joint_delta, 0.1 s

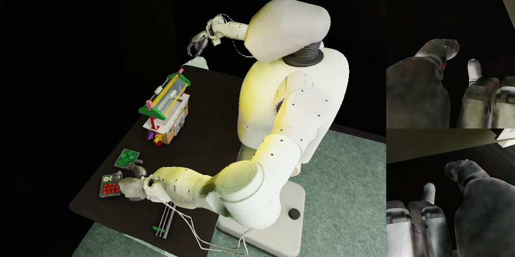R joints 49 -60 55 68 -90 36 2, 539 -402 206, 10 62 -77, -90 38 19, 25, tips -31 -79 199, -27 -109 198, -15 -76 100, 4 -80 92, 22 -87 79. L joints 100 -73 -43 89 -4 -31 12, 534 416 159, 72 -60 -34, 50 80 -34, 24, tips -33 88 194, -31 118 193, -12 79 98, 5 80 91, 24 86 80. Camera 148 690 863, 22 -61 -76, -94 -34 0

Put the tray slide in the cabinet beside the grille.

R500500500500500500500503t500499500i500501500l500500500 L583490389492372504514502t500501500i500500500m500500500r500500500
